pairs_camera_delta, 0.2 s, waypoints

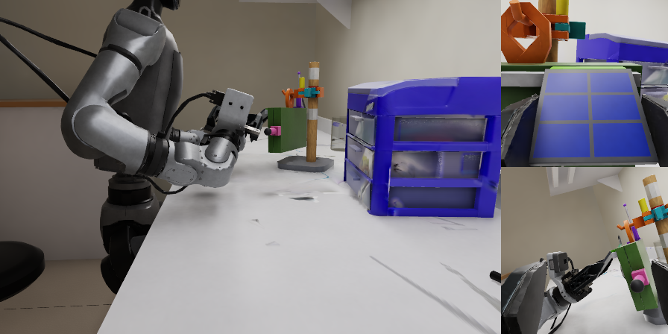R -18 -110 727, 23 -62 75, 95 32 -2, 65. L 25 -130 960, 84 -29 -46, -45 11 -89, 61. Camera 208, 0 -98 -21

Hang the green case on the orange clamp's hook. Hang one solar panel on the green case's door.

R: position x=-1 y=+0 z=+0 rotation rx=-0.4 ry=+0.3 rz=+0.0 grip=+2 | L: position x=+0 y=+0 z=+0 rotation rx=-0.1 ry=-0.3 rz=-0.5 grip=+12
